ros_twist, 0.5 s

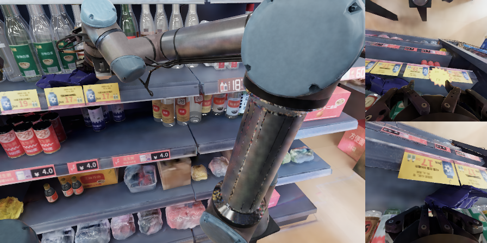R 465 75 674, 71 15 -69, -13 99 9, 10. L 367 361 724, 50 0 -87, 0 100 0, 88. Camera -311 30 929, 79 -29 -54, -34 -94 0

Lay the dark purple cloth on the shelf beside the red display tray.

right_twist: {linear: {x: -0.015, y: -0.104, z: 0.084}, angular: {x: 0.01, y: -0.42, z: 0.18}}
right_gripper: {position: 0.000}
left_twist: {linear: {x: 0.000, y: 0.000, z: 0.000}, angular: {x: 0.00, y: 0.00, z: 0.00}}
left_gripper: {position: 0.088}
